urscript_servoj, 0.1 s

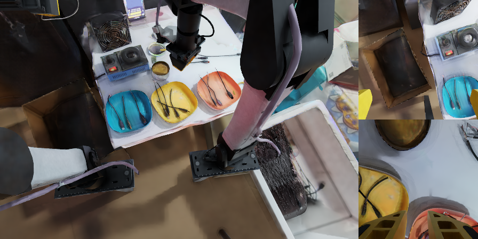R joints 17 101 78 -68 1 -26, 303 -99 99, -1 -1 -100, 68 -73 -1, 19. L joints 13 77 97 -83 6 12, 278 236 307, 48 0 -88, 0 -100 -1, 94. Camera -80 4 552, 39 -12 -91, -14 -99 7
servoj([0.2947, 1.7689, 1.3685, -1.1902, 0.0125, -0.4455]) # right
rq_move(203) # right
servoj([0.2220, 1.3464, 1.6981, -1.4432, 0.1076, 0.2060]) # left
rq_move(0) # left

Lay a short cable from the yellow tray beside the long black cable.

servoj([0.3643, 1.6943, 1.2647, -1.1687, 0.0009, -0.0812]) # right
rq_move(201) # right
